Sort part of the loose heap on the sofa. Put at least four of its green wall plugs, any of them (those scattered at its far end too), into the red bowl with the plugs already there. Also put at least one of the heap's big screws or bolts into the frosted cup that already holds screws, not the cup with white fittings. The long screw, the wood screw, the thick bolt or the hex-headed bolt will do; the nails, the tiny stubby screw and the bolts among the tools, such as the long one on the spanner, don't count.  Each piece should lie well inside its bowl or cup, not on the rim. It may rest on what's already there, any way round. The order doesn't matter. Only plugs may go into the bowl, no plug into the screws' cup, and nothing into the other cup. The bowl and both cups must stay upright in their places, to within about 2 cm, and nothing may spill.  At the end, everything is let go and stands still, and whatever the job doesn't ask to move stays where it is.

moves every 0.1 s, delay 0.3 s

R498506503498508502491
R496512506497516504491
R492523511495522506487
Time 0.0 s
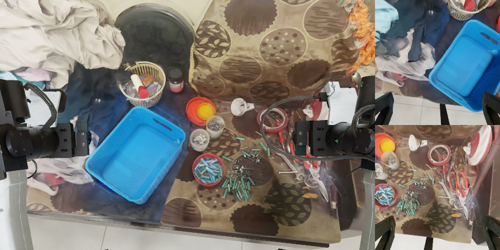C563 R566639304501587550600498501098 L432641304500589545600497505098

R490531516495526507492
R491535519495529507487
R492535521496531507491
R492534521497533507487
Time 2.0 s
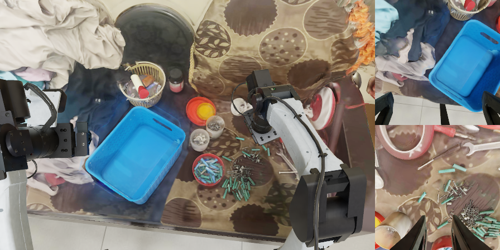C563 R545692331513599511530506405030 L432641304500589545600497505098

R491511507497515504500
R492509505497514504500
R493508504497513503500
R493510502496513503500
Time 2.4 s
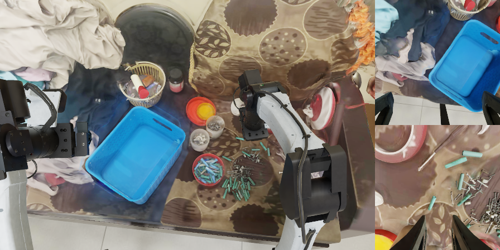C563 R541700336510599506508505400030 L432641304500589545600497505098

R494511501495512503500
R494510500495510503500
R495508500495512503500
R495508500494514503500
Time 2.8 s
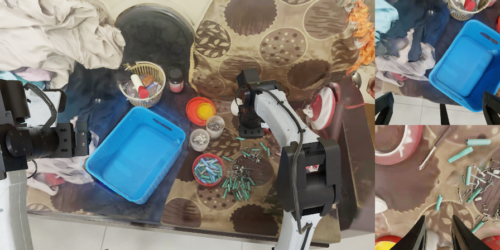C563 R540702339507600504497504400030 L432641304500589545600497505098

R495508499494516504500
R497507496493514503500
R499505492493509502500
R500502492494506501500
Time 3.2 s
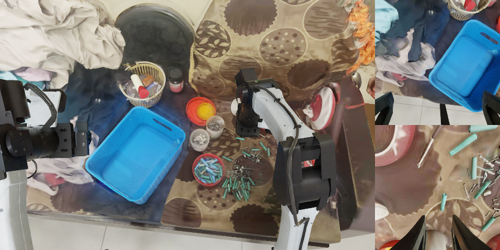C563 R538704342504600503485503401030 L432641304500589545600497505098

R501501491494503500500
R501501491494502500500
R501501491494502500500
R502502491494502500500
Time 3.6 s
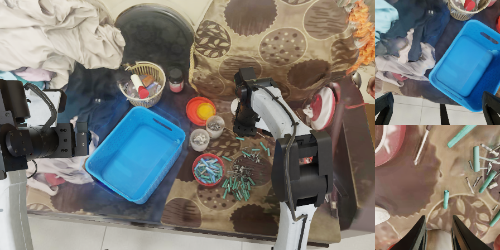C563 R537705342502600502479502402030 L432641304500589545600497505098

R502502491494501499500
R502502491494501499500
R502502491494501499500
R502502491494501499500
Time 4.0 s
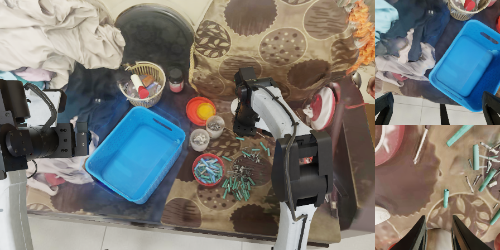C563 R537705342502600502478502402030 L432641304500589545600497505098

R502502491494501499500
R502502491494501499500
R502502491495501499500
R502502493496501499500
R502501495
R501500497
R501500498
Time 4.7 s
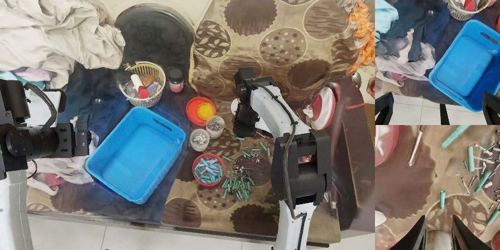C563 R537705340502600498478498403030 L432641304500589545600497505098

hold
hold
hold
R502510499500502500500
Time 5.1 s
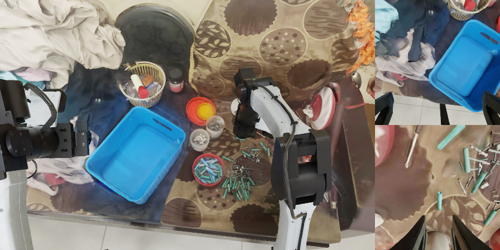C563 R537706340502600497477497403030 L432641304500589545600497505098

R503520499500504500500
R503520499500503500500
R503522499
R502519501
R502518502
R502518501
R502518501
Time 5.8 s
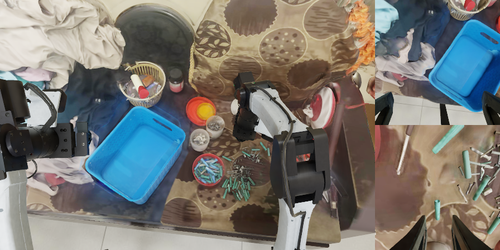C563 R538710339502600496475497403030 L432641304500589545600497505098

R502517500
R502515500
R502514500
R502508499
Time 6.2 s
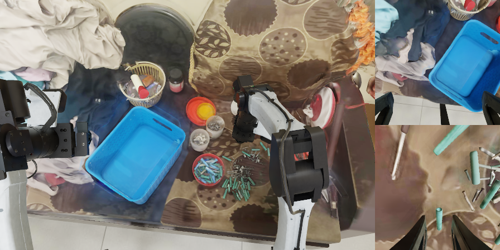C563 R538714340502600496475497403030 L432641304500589545600497505098

R502503499
R502503499
R502503499
R502503499
R502503499
R502503499
R501503499
R502503499
R502503500
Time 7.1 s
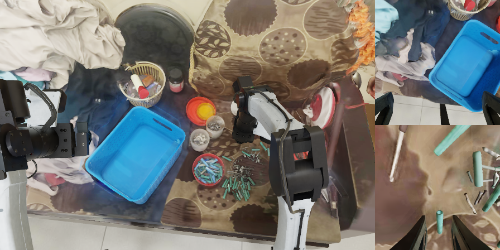C563 R538715340502600496475497403029 L432641304500589545600497505098

R501503499
R501503499
R502503499
R501503499
R501503499
R502503499500501499479
R502503499500501499479
R501503496498500499489
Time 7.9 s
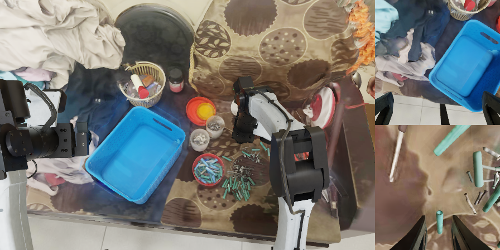C563 R538715340502600497475498403029 L432641304500589545600497505098

R500503495
R500503496
R500502496
R500502496498500499492
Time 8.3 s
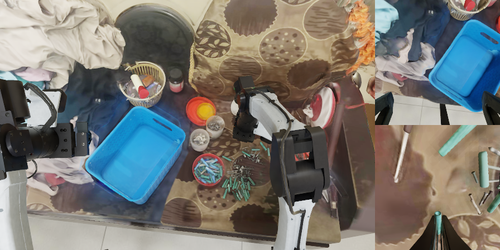C563 R538715341502600499474499404007 L432641304500589545600497505098

R500502496498500499492
R500502496498500499495
R500503496498499499495
R500502496498499499495
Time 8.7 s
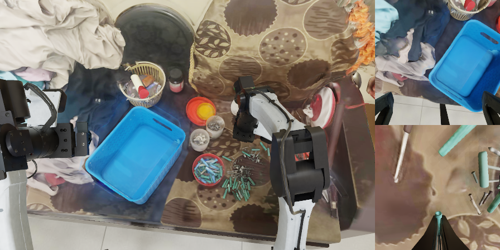C563 R538715341502600499474499404005 L432641304500589545600497505098

R500494496498495499495
R500485496498491499495
R500468495498487499495
R499451495499485499495
R489440488501484500495
R479435476502483500495
R472447465501484500495
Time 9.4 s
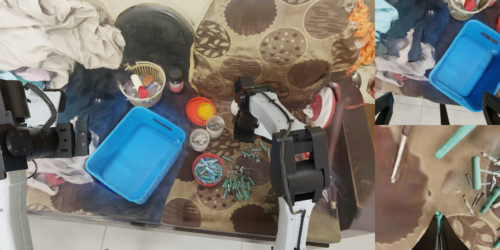C563 R538712339502600495480496402005 L432641304500589545600497505098

R467463460501485500495
R470481458499487499495
R473490459499488499495
R472489464501489500495
